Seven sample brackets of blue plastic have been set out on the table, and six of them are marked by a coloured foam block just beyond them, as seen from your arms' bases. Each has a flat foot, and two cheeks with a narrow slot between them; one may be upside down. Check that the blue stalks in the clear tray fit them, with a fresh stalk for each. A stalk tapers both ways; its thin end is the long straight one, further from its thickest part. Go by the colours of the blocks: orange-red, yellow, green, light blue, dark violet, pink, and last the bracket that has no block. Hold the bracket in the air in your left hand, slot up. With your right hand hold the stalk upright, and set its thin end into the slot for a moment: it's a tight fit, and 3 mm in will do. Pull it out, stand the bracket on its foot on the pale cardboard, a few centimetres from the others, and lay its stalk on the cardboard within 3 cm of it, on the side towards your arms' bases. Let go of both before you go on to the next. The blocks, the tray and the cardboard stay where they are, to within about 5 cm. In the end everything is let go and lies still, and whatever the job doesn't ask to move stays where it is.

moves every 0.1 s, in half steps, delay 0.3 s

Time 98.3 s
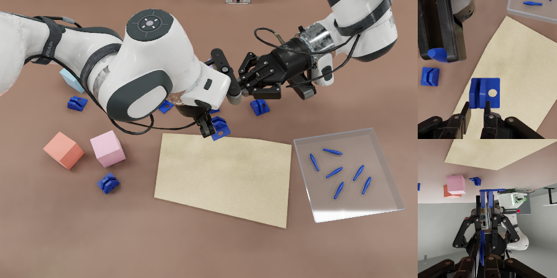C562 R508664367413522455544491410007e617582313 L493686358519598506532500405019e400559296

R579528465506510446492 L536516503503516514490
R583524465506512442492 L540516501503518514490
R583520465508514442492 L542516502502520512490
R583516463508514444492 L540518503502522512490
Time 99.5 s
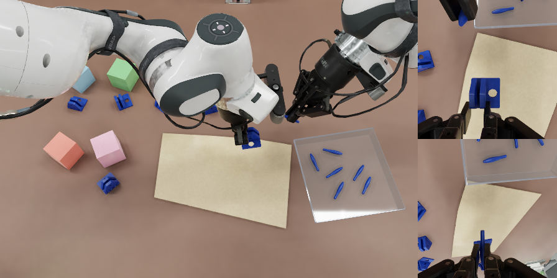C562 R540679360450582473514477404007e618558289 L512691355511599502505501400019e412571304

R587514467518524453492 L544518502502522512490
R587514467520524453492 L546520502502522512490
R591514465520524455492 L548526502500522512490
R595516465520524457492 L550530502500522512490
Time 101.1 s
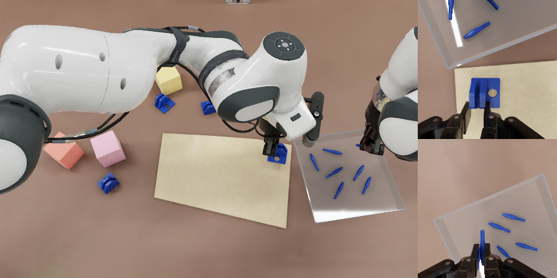C562 R582695350500600499476499403007e622549274 L529707354503600497476497403019e427593310

R508484490 L502522510508502504490
R508488492 L502522508508502504490
R504492496 L502516508508502504490
L500514508508502504490
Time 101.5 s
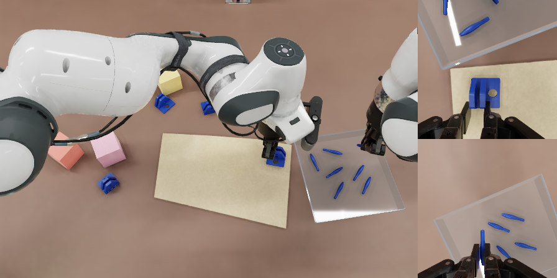C562 R583694350500600500475500403007e623549272 L528710354502600496475497403019e428595310

L500514508508502504490
R496506502 L498512506508502504490
R496506502 L498512506508502504490
R496506502 L500510506508502504490
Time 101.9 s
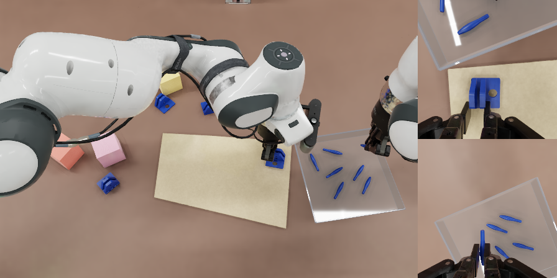C562 R584692349500600501475500403007e624548270 L528712354502600496475497403019e428596310

R496506502 L500508506508502504490
R496506502 L500508506508500504490
R496506504 L500508506508500504490
R498506504 L500508506508500504490
R498506504 L498508506506500504490
R500506504 L498508506506500504490
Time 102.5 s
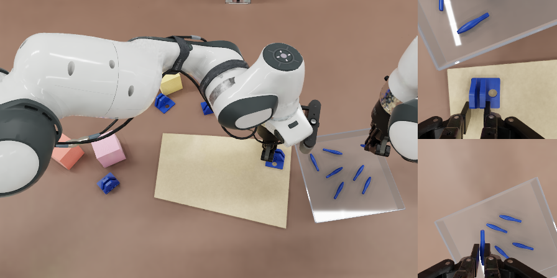C562 R583692348500600501475501403007e624548270 L528713354501600497475497403019e428596310

R500506504 L498508504
R498504504 L498508504
R498502504 L498508504
R498500504 L496508504
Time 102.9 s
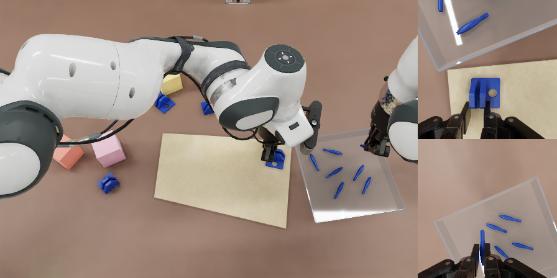C562 R583693348500600501475500403007e624548270 L528713354501600498474498404019e429596310

R498498504 L496508504
R498498504 L496508504
L496508504
L496508504
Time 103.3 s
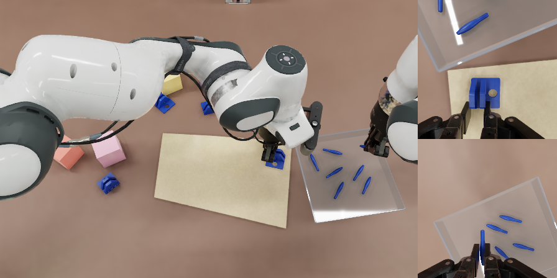C562 R583693349500600501475501403007e624548271 L529713354501600498474499404019e429596310

L496506504
L496506504502498502517
L496506504502498502517
L496506504502498502517
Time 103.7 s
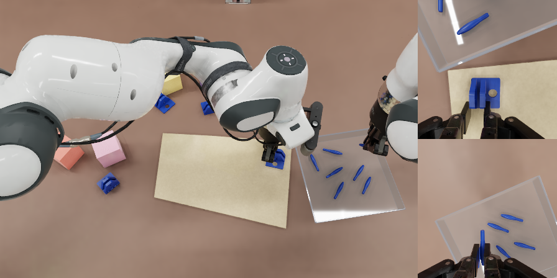C562 R583693349500600501475501403007e624548271 L529713354501600499474499403019e429596310

L498506504502498502510
hold
L504496500
L504494500
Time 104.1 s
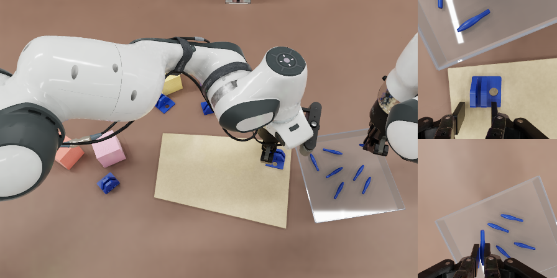C562 R583693349500600501475501403007e624548271 L528714355500600499474499403036e429596310

L502496500
hold
hold
hold
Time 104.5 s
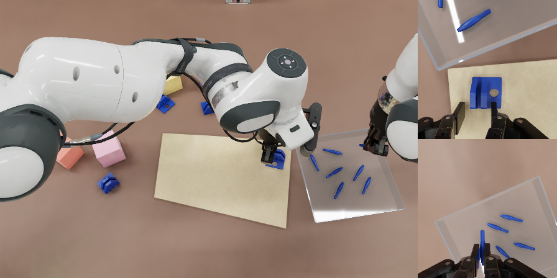C562 R583693349500600501475500403007e623548271 L528714354500600500475500403036e429597310

R474502493 L496470500
R446504488 L496440500
R419508483 L480426509498500496500
R401510480 L460416513496498492500
R397514480 L440418514494498488500
R423514487 L438442502492498490500
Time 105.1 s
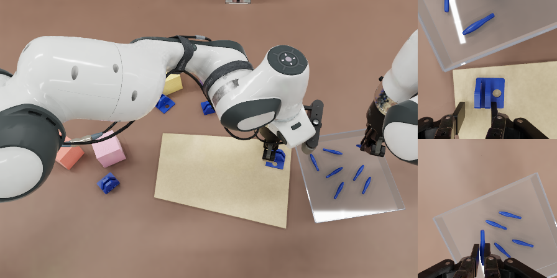C562 R578693348500600501475501403007e622549271 L530710356501600502475502403036e428595310

R428514489 L428456501489500486500
R426512489 L422468499487500482500
R413512487 L416472503487500478500
R430508489 L426476497489500482500
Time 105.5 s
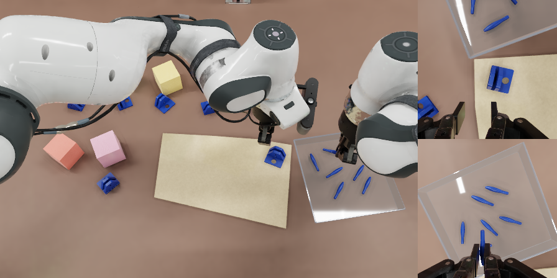C562 R565694345500600501475500403007e617550273 L525700363506600503478504403036e422588311

R425510487 L422474499489500480500
R421512487 L422470499489500478500
R411512485 L418468503489500476500
R428510489 L428472497491500480500
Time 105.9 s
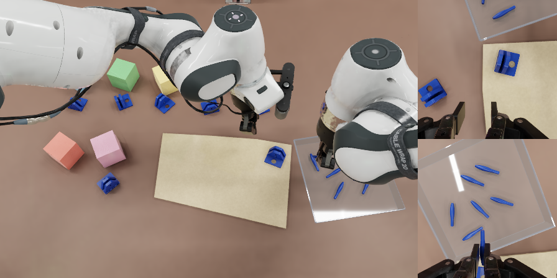C562 R554695343500600500475500403007e613552275 L516698368515599500480503402036e413582314

R426514489 L426472499491500482500
R422518489 L428472497491500482500
R412520489 L426468501493498480500
R428518491 L436474496493500484500
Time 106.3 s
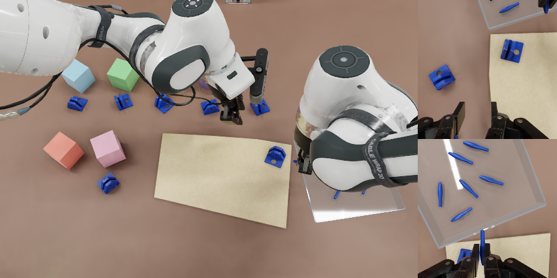C562 R542696340500600501475500403007e608555276 L508695373525597497482502402036e403578316

R444538498e448534514 L436476494496500488500
R462552507e447538516 L444478492496500490500
R472560513 L450476490496500490500
R476552513 L457478486496502492500
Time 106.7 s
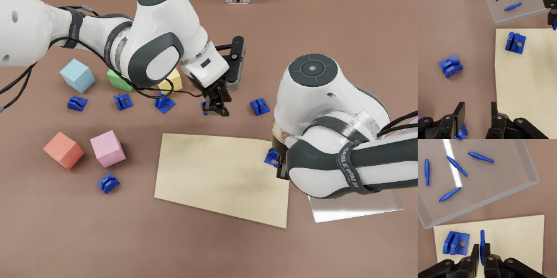C562 R532699338500600501475501403007e602559278 L500693377533594495483501401036e395575318

R480546511 L467482481498502494500
R484538511 L477486477
R488530508e474520501 L483490473
R490526506e474516497 L487490470
